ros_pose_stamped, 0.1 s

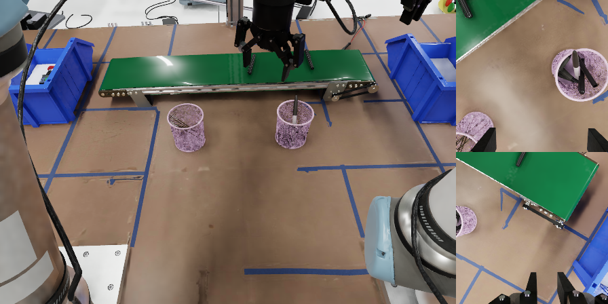R 480 -355 294, 4 2 -100, 51 -86 0, 23. L 424 -54 204, -5 4 -100, -56 -83 0, 89. Camera -123 23 614, 63 1 -78, -1 -100 -3
right_pose: {position: {x: 0.4802, y: -0.3549, z: 0.2937}, orientation: {x: -0.965, y: -0.263, z: -0.023, w: 0.007}}
right_gripper: {position: 0.0228}
left_pose: {position: {x: 0.4242, y: -0.0540, z: 0.2040}, orientation: {x: -0.955, y: 0.295, z: 0.030, w: 0.012}}
left_gripper: {position: 0.0886}

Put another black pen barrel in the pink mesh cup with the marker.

right_pose: {position: {x: 0.4802, y: -0.3546, z: 0.2935}, orientation: {x: -0.965, y: -0.263, z: -0.022, w: 0.006}}
right_gripper: {position: 0.0224}
left_pose: {position: {x: 0.4721, y: 0.0477, z: 0.2313}, orientation: {x: -0.958, y: 0.285, z: 0.020, w: -0.001}}
